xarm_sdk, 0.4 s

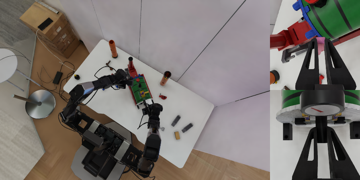R 385 -124 140, 43 56 -71, 78 -63 -3, 15. L 462 82 191, 55 -33 -77, -82 -39 -41, 11. Camera 165 -159 1323, 22 14 -97, 53 -85 0
right.set_servo_cartesian([384.5, -124.3, 140.3, -177.8, -44.5, 49.4])
right.set_gripper_position(129)
left.set_servo_cartesian([461.8, 82.1, 191.0, -151.8, -29.0, -79.1])
left.set_gripper_position(99)

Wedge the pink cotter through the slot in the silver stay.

right.set_servo_cartesian([387.5, -120.6, 142.1, -178.6, -45.4, 50.5])
right.set_gripper_position(98)
left.set_servo_cartesian([506.5, 75.4, 231.2, -167.6, -51.8, -53.7])
left.set_gripper_position(0)
